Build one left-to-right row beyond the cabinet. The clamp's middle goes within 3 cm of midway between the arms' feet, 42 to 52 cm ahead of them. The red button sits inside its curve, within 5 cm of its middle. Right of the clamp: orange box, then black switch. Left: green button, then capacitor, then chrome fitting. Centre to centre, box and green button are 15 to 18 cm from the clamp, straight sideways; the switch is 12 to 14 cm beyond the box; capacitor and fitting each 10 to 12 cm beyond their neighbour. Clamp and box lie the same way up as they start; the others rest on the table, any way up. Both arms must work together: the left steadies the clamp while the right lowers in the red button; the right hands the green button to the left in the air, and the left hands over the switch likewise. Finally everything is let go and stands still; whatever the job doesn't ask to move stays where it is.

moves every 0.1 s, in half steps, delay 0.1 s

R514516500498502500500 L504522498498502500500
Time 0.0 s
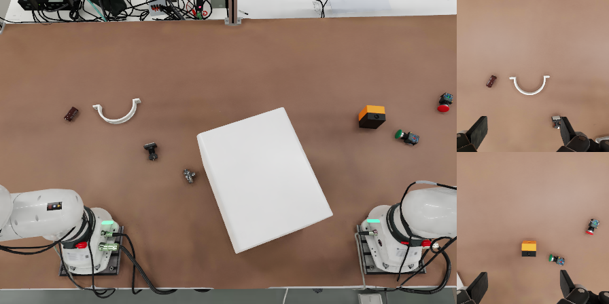C570 R649634400499600503600501493089e639587283 L382639406498600500599502511089e376588289

R526534502496504502500 L506542496
R542550502494506502500 L510564496496504500500
R550562504494508504500 L512576494496506500500
R554566506494508504500 L516582492494508500500
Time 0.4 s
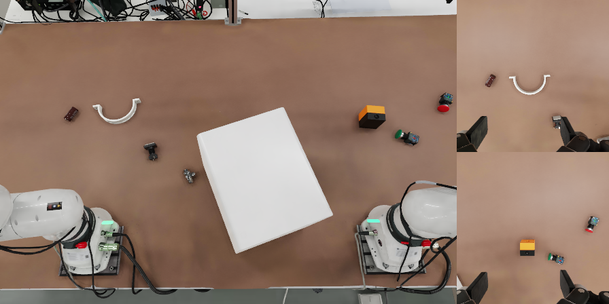C570 R653639400498600500599502489089e639587284 L382646405498600498599502511089e376588289

R552566504496506504500 L516580490494508500500
R550564504496504504500 L516580490496508500500
R548562502496504506500 L516578492496508500500
R548560502496506506500 L516576492496510500500
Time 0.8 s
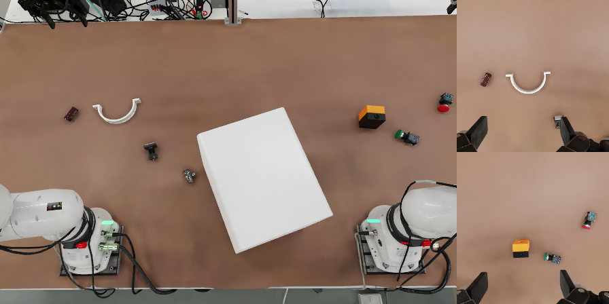C570 R661649401498600496599502485089e640588287 L384659404498600494600503508089e376588289

R548560504496506506500 L516576490496510500500
R546560504496506506479 L516576492496510500471
R544560504496506508479 L516578492496508500471
R544562506496506508479 L514578492496508500471
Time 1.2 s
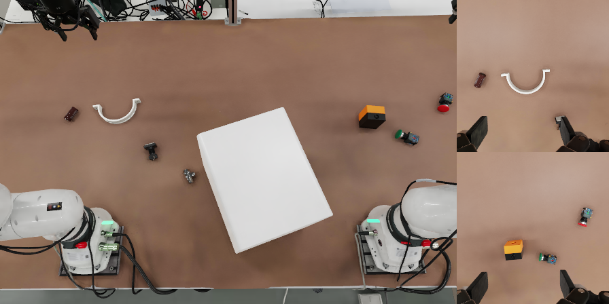C570 R669658401497600493598502481074e642589291 L386670403498600491600503504073e377589291

R544562506496506508495 L514578492496508500487
R544562506496506508500 L514576492496508500500
R544560506496506508500 L514576494496510500500
R544560508498506508500 L514576494496510500500
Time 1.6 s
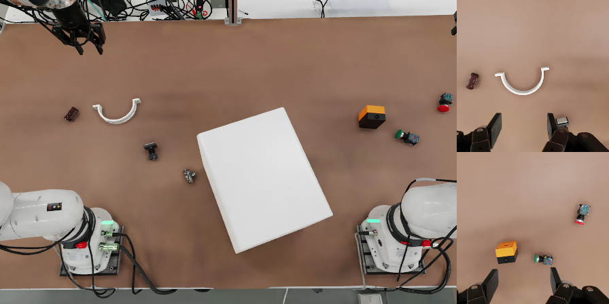C570 R677668402495599489597502477068e644590296 L388682402498599488600502502060e377589294

R544560508498506508500 L514576494496510502500
R544560508498506508500 L512578494496508502500
R544560508496506508500 L512578494496508502500
R544560508496506508500 L510578494496510502500
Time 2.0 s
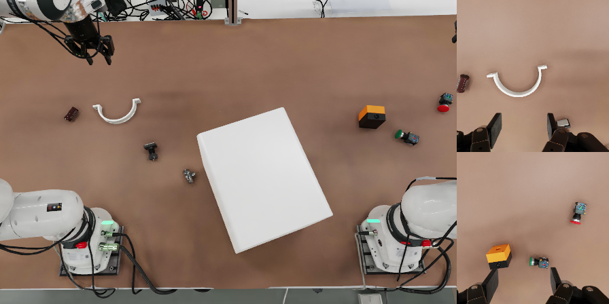C570 R684677402494599486596502473068e646592301 L390694401499599485600501499060e376591297

R544558510496506508500 L508576496496510502500
R546558512496506508500 L508576496496510502500
R548556516498506508500 L508576496496510504500
R550554518498506506500 L510576496496510504500
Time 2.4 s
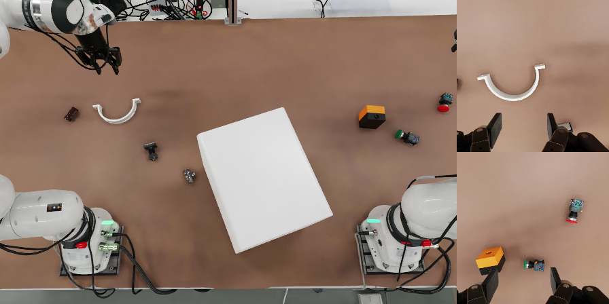C570 R691687401491598483595503469068e648595307 L391706400499598482600501496060e376592303

R550554520498506506500 L510578496496510502500
R550552520496506506500 L510578496496510502500
R550554522496506506500 L508578496496510502500
R552554522496506506500 L508578496496510502500
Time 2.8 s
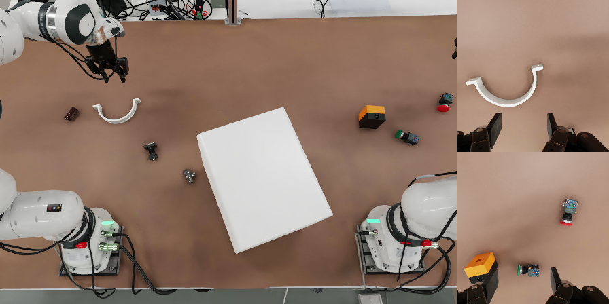C570 R698696401490597480594502465068e651599313 L393718399498598479600500493060e376595309

R552556522496506506500 L510576496496510502500
R552556522496506506500 L510576496496510502500
R552556522498508506500 L512576496496512502500
R552556522498508506500 L512578496496512502500
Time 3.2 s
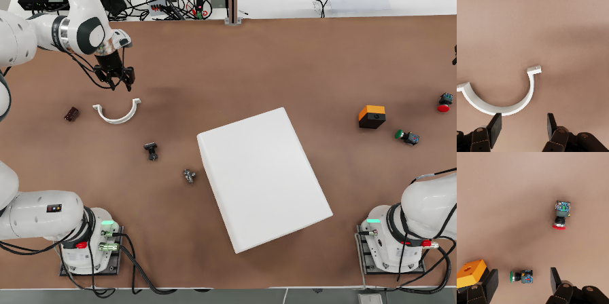C570 R706706402489596476592501462068e655604320 L395730398498597476600500490060e376599315

R554556522498506506500 L512578496496510502500
R554556522496506506500 L508562498498508502500
R554556522496506506500 L506544502498508502500
R552556520496506506500 L502520506500506502500
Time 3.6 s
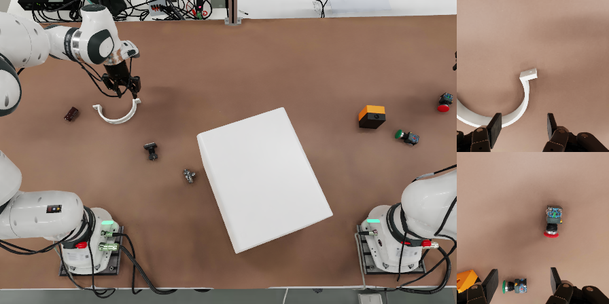C570 R713715403487596474591500458068e660611326 L396741396498596473599499487060e376602320

R552556518496506508500 L500504508
R550554518494506508500 L498494512
R552554518494506508500 L498494512504504502500
R550552518496506506500 L498494512504504502500
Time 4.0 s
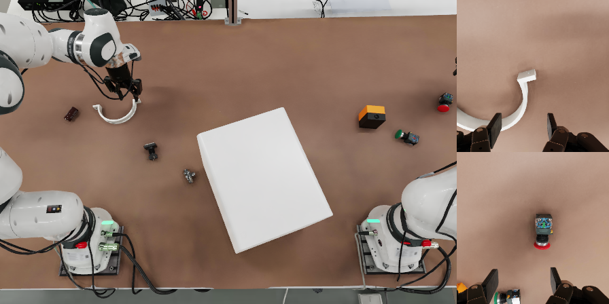C570 R721724403486594471589499455068e665619332 L397742396498596473599499487060e376603322

R544546518496506506500 L498494510
R536536516498506506500 L498494508
R528528516498504506500 L500494504
R524520516498504506500 L500496502
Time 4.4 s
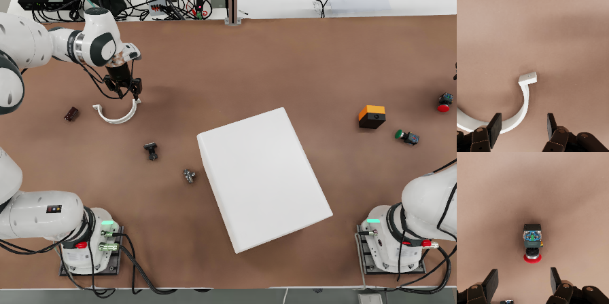C570 R727732404485594468588499452068e669628336 L397741397497597474599500486060e376603322

R518514514498504506500
R516512514500504506500
R514510514500504504500
R514510512500504504500
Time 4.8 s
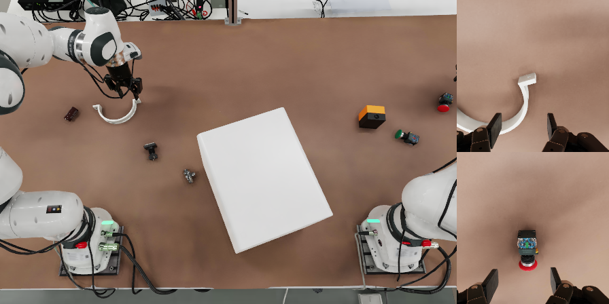C570 R730735405484593467588498452068e671633338 L397741397496597475599500485060e376603322

R512508510500504504500
R510508510500504506500
R508504510502504506500
R504500510502504504500
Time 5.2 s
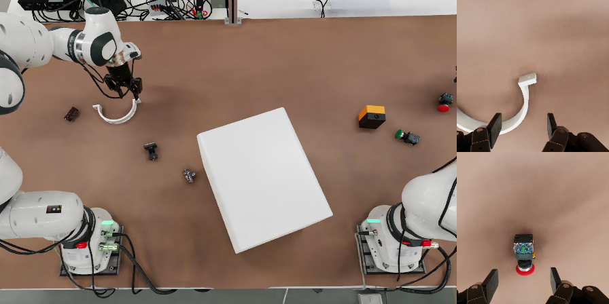C570 R731737405484593466587498452068e673635339 L397741397496597475599500485060e376603322

R502496508502504504500
R498494508502504504500
R498494508502504504500
R498494508502504504500
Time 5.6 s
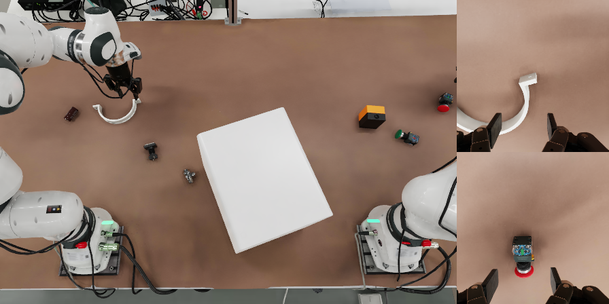C570 R732737405483593467587498451068e673636339 L396741397496597475599500485060e376603322

R500496506
R502498504
hold
hold
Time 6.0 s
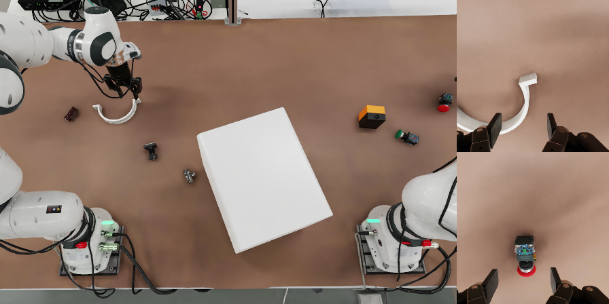C570 R732736406482593468587500450068e674637339 L396741398496597475599500485060e376603322

hold
hold
hold
hold
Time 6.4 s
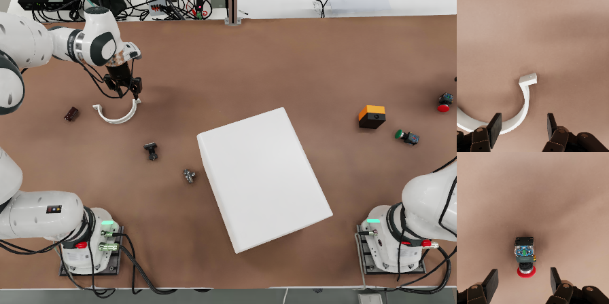C570 R732737406481593468587500450068e674638339 L396741398496597475599500485060e376603322

hold
R492518494 L498522492498500500480
R486538488500498500500 L498542488498500500480
R480560480500496500500 L498564484500502500480
R476576476 L498582488
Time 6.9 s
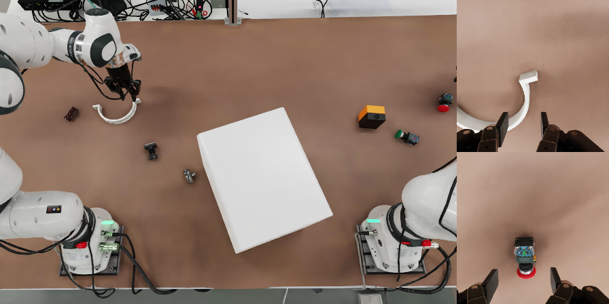C570 R731740405481593467587500450068e674638339 L396743395496596474599500485040e376604322

R474580470500494500500 L500586492
R474578468500494500500 L502582496
R476566470502494500500 L502568502
R480556472502494500500 L504556504
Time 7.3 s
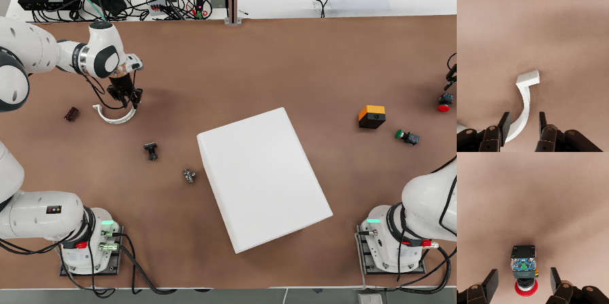C570 R729751402481592466587499450068e673639340 L395753392496596474599500484040e376606325

R484540478502494500500 L504540508
R486530482502494500500 L506528510
R488518486504494500500 L506520510
R490510490504494500500 L506516512
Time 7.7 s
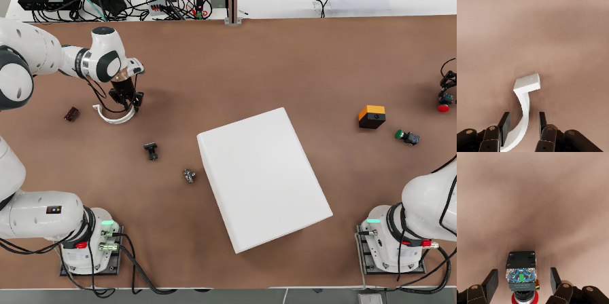C570 R728757400482592466587499450068e673639340 L395756392496596474599500484040e376608327

R490506492504494500500 L504516512
R490502492502494502500 L504516512
R490500492502494502500 L504516510
R490500492502494502500 L504514508
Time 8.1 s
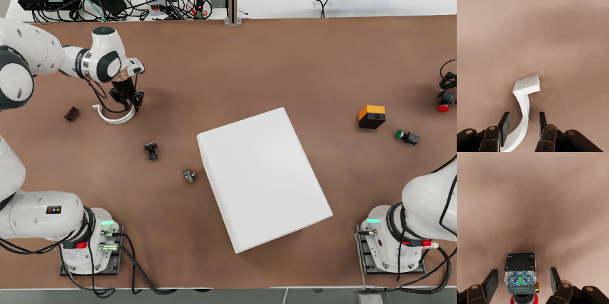C570 R728757400482592466587499450068e673639340 L395757393496597475599500483040e376608327

R490502492502494502460 L504510506500496500460
R490500490502496500460 L502504506500498500460
R492496490500498500460 L502498508500498500460
R494492492500500500460 L502496506500500500476
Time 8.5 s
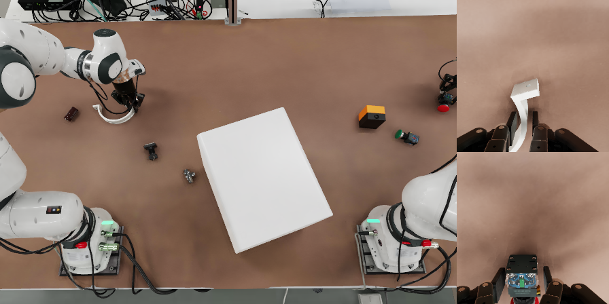C570 R727758400482593467588500452038e672638340 L395758393496597475599500484009e376609328

R498492494500500500462 L500496502498500500491
R500496496500500500462 L500498498498500500492
R502474500500500500462 L500472496498500500492
R504448502 L500446496
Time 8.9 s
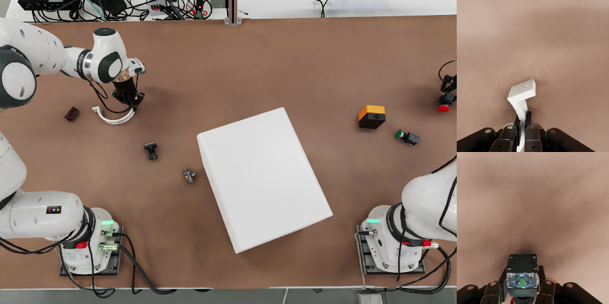C570 R726757399482593467588500452038e672636339 L395758394496597475599500485009e376609328

R504418502 L500412496
R502394498 L500384494
R502414494 L502400490
R502446490 L502426486
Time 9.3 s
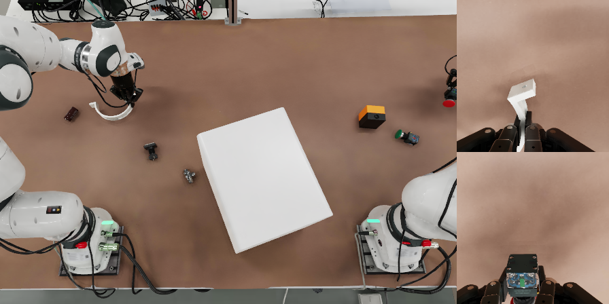C570 R726745401481593469588502452038e671632338 L395748396494597475599502484008e376606325

R504480488 L504460482
R504500488494498498490 L504484478498498494492
R506506488494498498490 L504492476496498494492
R508504492494498498490 L504494476496498494492
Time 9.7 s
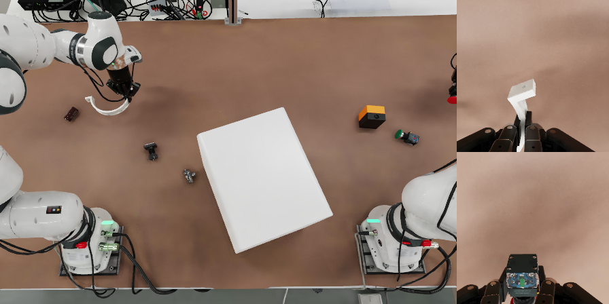C570 R725742400480593469587502452038e670628336 L395744396494597475599502484009e377604322

R510502496494498496490 L504492480498498494492
R510500498496498496490 L500490486
R510502500 L498488492
R508502502 L498488496
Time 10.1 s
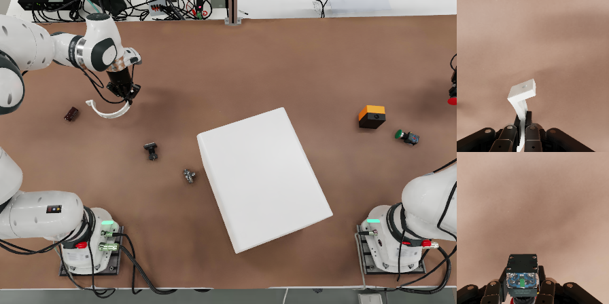C570 R726742399482593468588501452038e670628336 L396744394496596473599500486008e376603321

R506502504 L500492500
R506502504
R504502504
R504502504 L502506502
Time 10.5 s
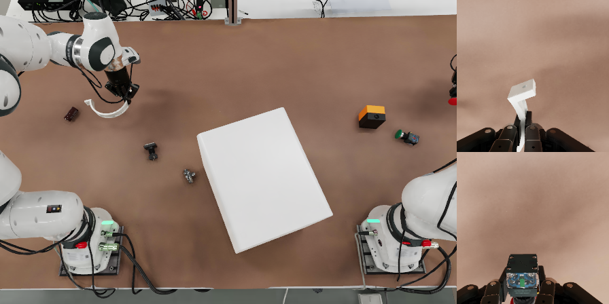C570 R726742399482593467588500453038e670629336 L395742393496597474599500485008e376602320

R502502504 L502506502
R502500504 L502506504
L502506504
L502504504
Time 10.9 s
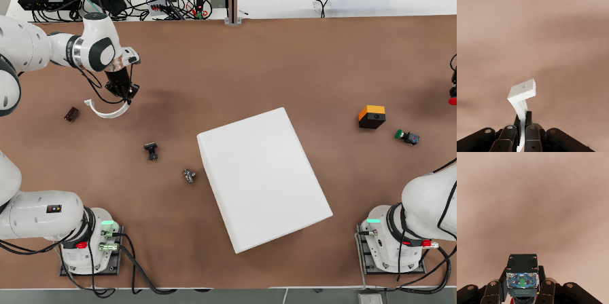C570 R727742399482593467588500453038e670629337 L395742393496597474599500485008e376602320

L502504504
L500504502
L500504502
R478498500 L516504502502516496492
R456494498500504500490 L530506504502532490492
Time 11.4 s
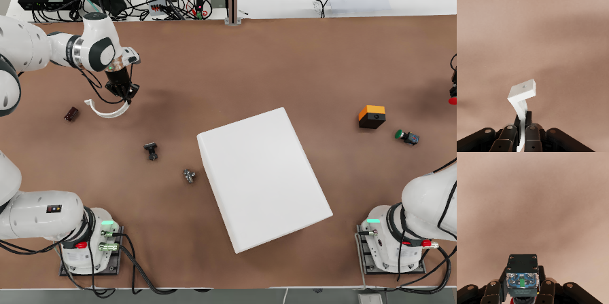C570 R727742399483593467588500453038e670629337 L396742393496597475599499483008e376602320

R432492498 L542506502504544488492
R412488496500506502490 L548504502504548486492
R402482492502506502490 L548504502506550486492
R398478490504506502490 L546504502506552488492
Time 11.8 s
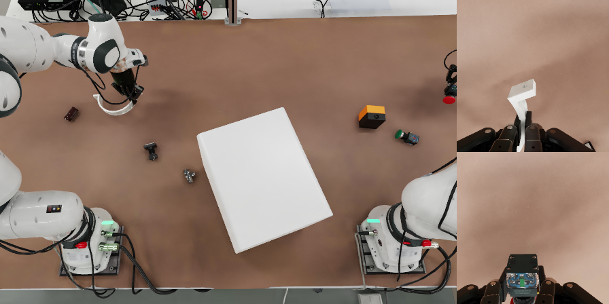C570 R719743401483592465587498451038e667628337 L403743394498597478592493461008e377602320

R398476488506508502490 L544504502506552488492
R398476484506508502490 L542502502506552490492
R396478484508508502490 L540502504508554490492
R396480484508508504490 L538502506508554490492
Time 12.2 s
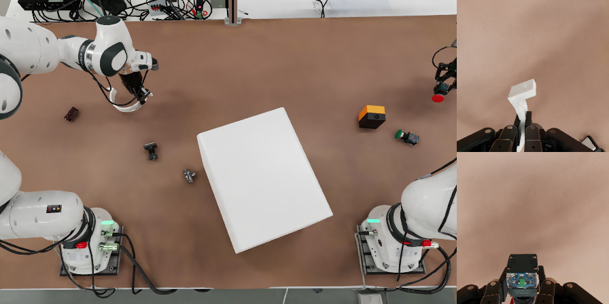C570 R707740401483592465586497449038e661622336 L411743394500598481577488438008e378602319

R396480484508508504490 L536504506508554492492
R396480484508510504490 L534504506508554494492
R396480486508510504490 L534506506510556494492
R394480486508510504490 L536506506510556494492
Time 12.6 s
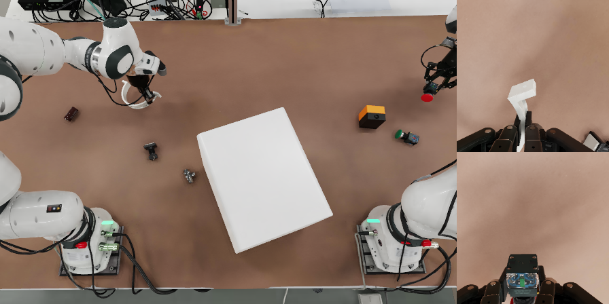C570 R696739401483592465585496447038e656617333 L419743394502599485557487419008e379602319

R392480486508510506490 L538506506510556494492
R392480486508510506490 L538506508508556494492
R394480486508512506490 L538506508510554494492
R394480486508512506490 L538506510510554494492
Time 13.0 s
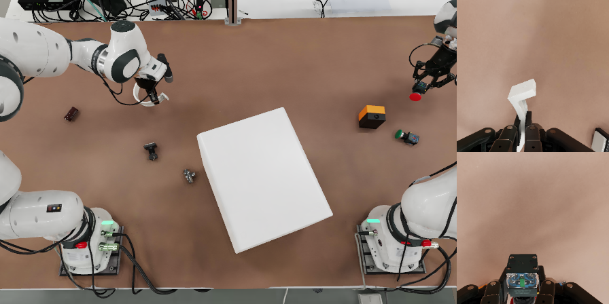C570 R683737401482592466584496445038e652613331 L426743394503599489531488406008e379602320

R396480486508512506490 L538506510510554496492
R396480486508510506490 L540506510510556496492
R396480486508510506490 L542506510510556496492
R396480486508510506490 L542504510510556496492
